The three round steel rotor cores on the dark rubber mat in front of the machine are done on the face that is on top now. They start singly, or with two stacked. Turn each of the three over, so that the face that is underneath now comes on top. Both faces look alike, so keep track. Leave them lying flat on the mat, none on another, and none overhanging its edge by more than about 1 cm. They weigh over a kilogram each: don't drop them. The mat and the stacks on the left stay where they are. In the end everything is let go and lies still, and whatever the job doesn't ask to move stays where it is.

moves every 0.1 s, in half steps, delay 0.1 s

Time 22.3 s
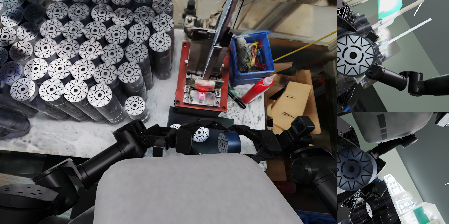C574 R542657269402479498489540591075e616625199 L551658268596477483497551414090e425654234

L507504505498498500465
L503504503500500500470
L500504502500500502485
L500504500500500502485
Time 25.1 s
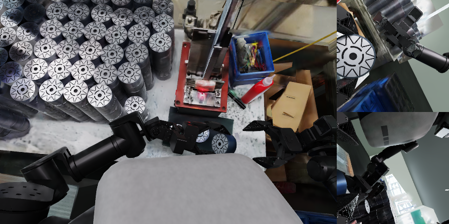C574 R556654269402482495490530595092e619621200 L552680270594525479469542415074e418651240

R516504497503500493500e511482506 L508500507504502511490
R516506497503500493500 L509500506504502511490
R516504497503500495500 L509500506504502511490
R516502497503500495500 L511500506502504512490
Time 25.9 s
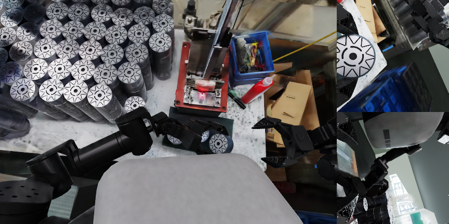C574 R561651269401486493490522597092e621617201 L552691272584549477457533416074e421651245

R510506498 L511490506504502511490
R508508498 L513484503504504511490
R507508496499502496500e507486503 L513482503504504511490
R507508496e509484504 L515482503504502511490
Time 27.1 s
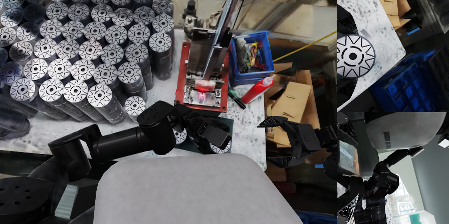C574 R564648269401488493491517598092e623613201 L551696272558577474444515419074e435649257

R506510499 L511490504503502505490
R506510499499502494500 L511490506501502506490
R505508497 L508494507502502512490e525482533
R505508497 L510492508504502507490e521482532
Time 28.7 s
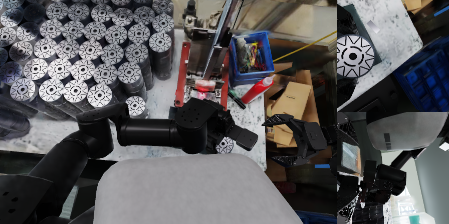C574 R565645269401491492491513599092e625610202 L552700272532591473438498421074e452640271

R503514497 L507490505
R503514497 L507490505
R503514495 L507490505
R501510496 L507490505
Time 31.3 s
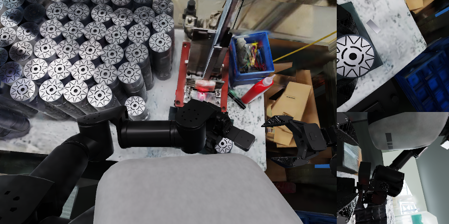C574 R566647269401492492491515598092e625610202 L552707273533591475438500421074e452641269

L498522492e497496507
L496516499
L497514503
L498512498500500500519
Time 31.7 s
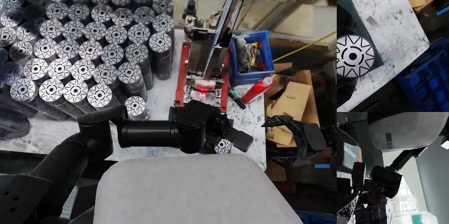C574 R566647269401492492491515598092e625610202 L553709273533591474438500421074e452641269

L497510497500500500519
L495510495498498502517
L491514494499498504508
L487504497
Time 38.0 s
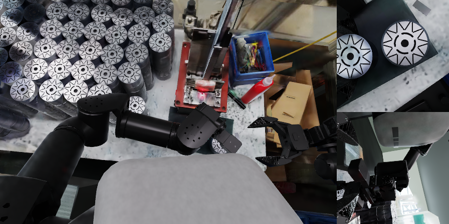C574 R557656270401492492491516598092e621617204 L530711286501600498432499426072e451633278

R480518504 L504500499500500500486e504492507
R480518504 L502490500e502486512
R480518504 L502480500
R481516506e495508513 L503472497503502485490
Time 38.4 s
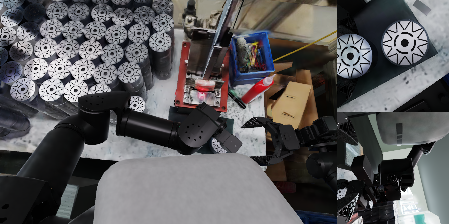C574 R553660270401492492491516598092e619620205 L529710286500600498433498426072e449632279

R481516506e495508513 L513466501506502470490
R480518504 L510464500505502464490
R480518502 L509464496504502462490
R480518504 L509464496506502462490
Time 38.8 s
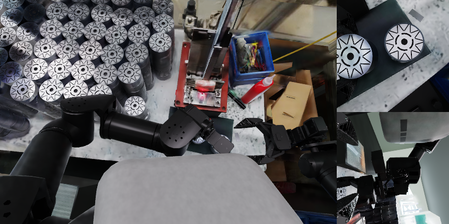C574 R549664271401492492491516598092e617623207 L530705285524597502433518428072e434635275

R480518504 L507464496506502462490
R478516505 L507462494504502460490
R480516504 L507462496506502460490
R480516504 L507462496506502462490
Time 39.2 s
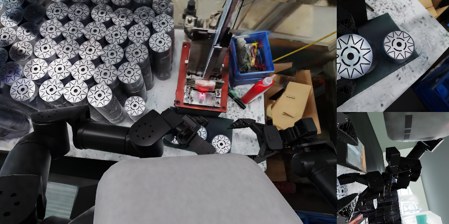C574 R545668271401492492491516598092e615626208 L530701283546589504438535429072e419637268

R481518506 L505462495506502462490
R478516505 L505460495506502460490
R478516505 L505460497506502462490
R478516505 L505460495508502461490
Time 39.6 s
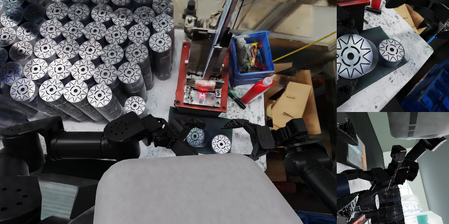C574 R541671272401492492491516598092e612629209 L530696281567574505448551431072e404636259

R478516505 L505458495508502461490
R478516505 L503464493506502462490
R480516504 L501466496507500464490
R488508502 L502476500503500477490
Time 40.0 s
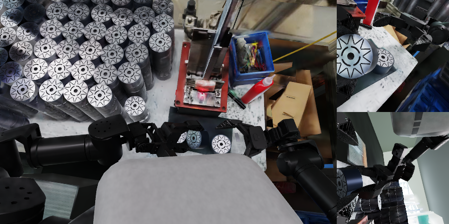C574 R537675272401492492491516598092e610632211 L530691279584554507463566434072e395632253

R489506504 L505474497504502479490
R487508505 L510464498506502472490
R484508503e497502513 L507466494504502472490
R486508503e496500511 L503474497503500475490
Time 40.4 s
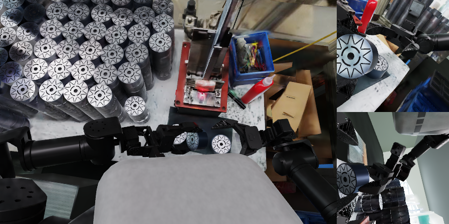C574 R534677273401492493492515598092e608634212 L529688277591542507472571436072e392631251

R488508501 L505472497505500476490
R488506502 L507470494505502476490
R490506502 L507470494504502479490
R490504502 L507474494502502481490
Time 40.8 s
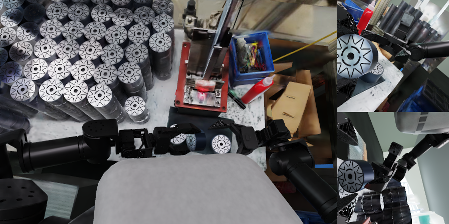C574 R532679273401492492491516598092e607634213 L528686277595530508481576438072e392631250

R490504502 L509472494502502481490
R490502502 L510470492502502481490
R492502502 L511472494502500481490
R492502502 L511472494501502484490
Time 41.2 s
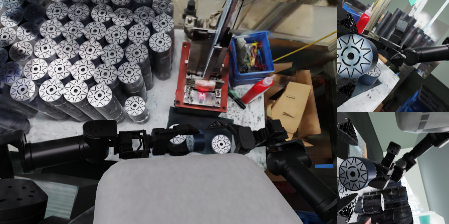C574 R530680273401492493491516598092e606635213 L528685276598521508488579439072e392632249

R492502502 L509472494501502484490
R495500503 L510472498501500485490
R497500503 L510472498501500487490
R494500501 L509470494501502485490
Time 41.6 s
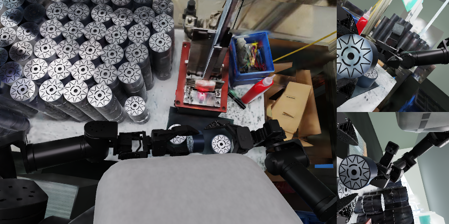C574 R529680273401492493491516598092e605636214 L528684275598516507492579440072e393633249

R492500502 L509468494503502483490
R492500500 L509470496503502483490
R490500500 L509472496501502484490
R490500500 L509470496501500484490
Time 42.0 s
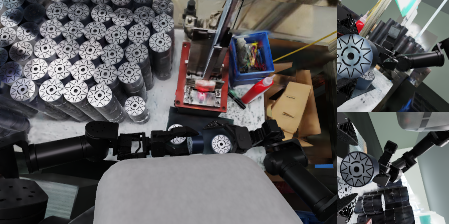C574 R527681273401492493492516598092e605636214 L528683274599509506497580440072e395634249

R490498500 L508470498503500483490
R494498501 L509472496501502485490
L510476498500502490490
L509474502500500492490
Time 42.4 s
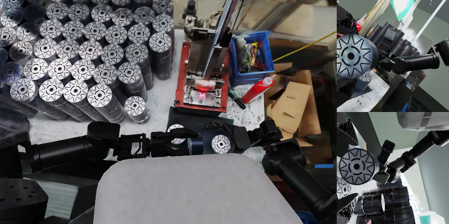C574 R526681273401492493492516598092e605636214 L528683273600504506500581441072e396635249

L509472502500500492490
L509472502500500492490
L509472502500500492490
L508474500500500492490
L508474500500500492490
L508474500498500492490
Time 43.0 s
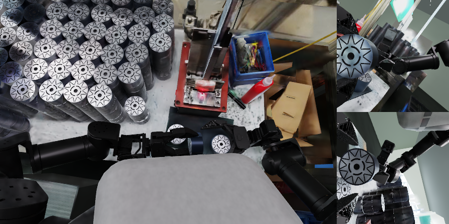C574 R526681273401492493491515598092e605636214 L528682274600503506501581441072e396635249

L508474500498500492490
L508474500499500494490
L508474500501500494490
L508474500500500492490
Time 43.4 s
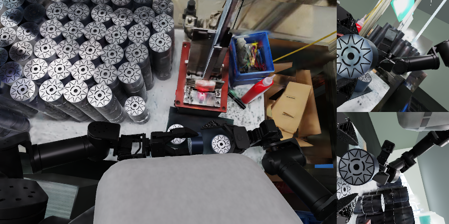C574 R526681273401492493491515598092e605636214 L528682274600504506501581441072e396635249

L508474500500500492490
L508474500500500492490
L508474500498500492490
L508474500498500492490
R489498496 L508474498499502494490
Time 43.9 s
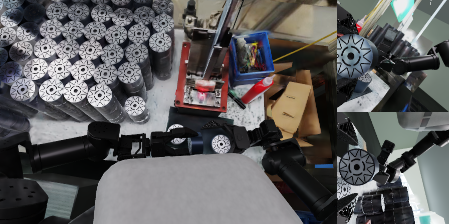C574 R526681273401492493491515598092e605637214 L528682274600503507501581441072e396635249

R479498490 L508476498501502494490
R475498489 L508472500500500492490
R476500493 L508472500500500492490
R474500495 L508472500500500492490
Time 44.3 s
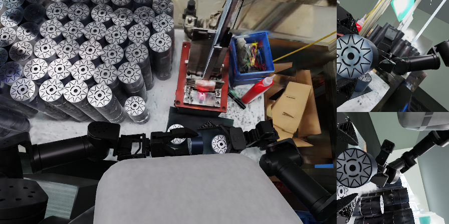C574 R522680272401492493492515599092e604637213 L528682274600504506501581441072e396635249

R474500495 L508474500500500492490
R483500495498500500465 L508474500500500492490
R491500498498500500465 L508474500498500492490
R497500497500500500471 L510474500498500492490
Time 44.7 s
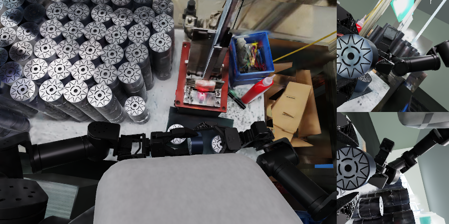C574 R518680272401492492491515598073e604637213 L528682274600503507501581441072e396635249

R498500500500502500485 L510474498501502494490
R500500500500502500485 L510472498500502492490
R500500500500500500485 L510472498500502492490
R498494502 L509476496498500492521
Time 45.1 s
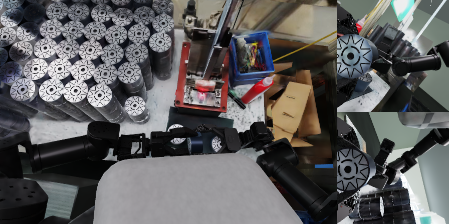C574 R518680272401492493492515599073e604637213 L528683274600504506501581441072e396635249

R499490504 L509482494498500492521
R499486504 L507486494501500494517
R500480508 L501498496500500498508
R498480509 L489502498
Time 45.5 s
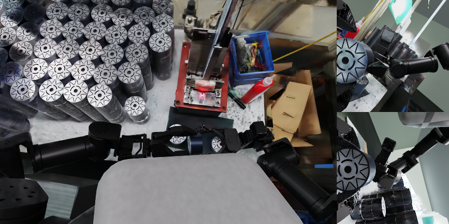C574 R518680272400494492491517598073e605637213 L529681273600501506503581441092e396635249

R497482507 L477502499
R499486506 L471502500
R499486506 L471502500
R504494509505498493490 L471500500
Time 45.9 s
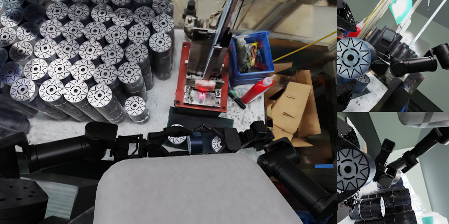C574 R518680272400494492491517598073e606636214 L524681273600500506503581441092e394634249

R509502514509496484490 L472500502
R512502520512496479490 L474502501502500498500
R508500521512496479490 L472502504503500495500
R510500518510496479490 L473502506
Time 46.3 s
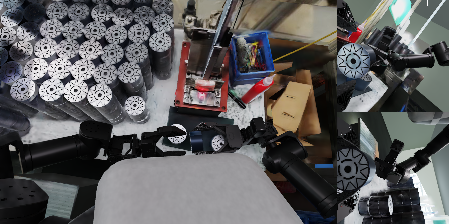C574 R520685273401511489491514599073e609632215 L519681273600498506505581442092e392632248

R510500518510494479490 L471504506503498497500
R510500518510494479490 L471502508505498495500
R506498519512496481490 L473504506503498495500
R506500519512494481490 L473502508503498497500
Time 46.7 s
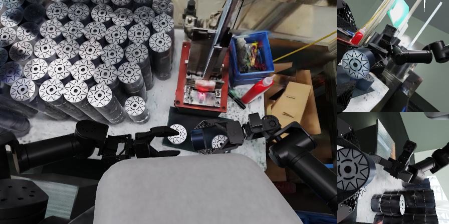C574 R523689276405529487489510599073e612627217 L513681274600495507508582444092e391631248

R508500517510494479490 L473502508503498497500
R504494518510494479490 L471502510503498495500
R501490514510494481490 L473504508
R496484509509496492490 L483504508502498498500
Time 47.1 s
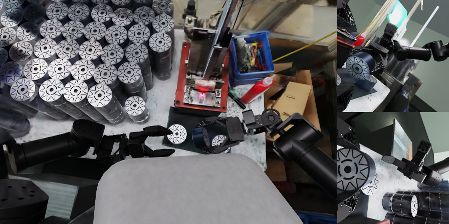C574 R525692278412545485487508599073e615623219 L508682274599493508510583445092e390630248

R495486507508496490490 L489500506
R498492509508496482490 L489498506502500498500
R498486511510494479490 L489498504
R496484511510492481490 L490500508503498497500
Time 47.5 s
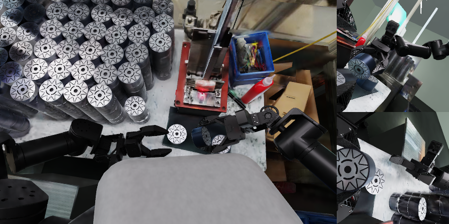C574 R527694279421559484484506599073e617620221 L506682275599491508512584446092e390630248

R496488509510492479490 L491500506
R496490509510494479490 L491500506
R493488508512494481490 L493498504
R495490507510492479490 L491498504502500498500
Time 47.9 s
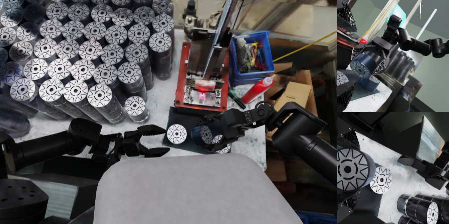C574 R528695279434573485482504598073e618617223 L504682276599490508513584447092e390630249

R495490507510492479490 L489500506
R491490508510492479490 L490500508
R491490506510492479490 L491498508502498498500
R491490506510492479490 L491498506
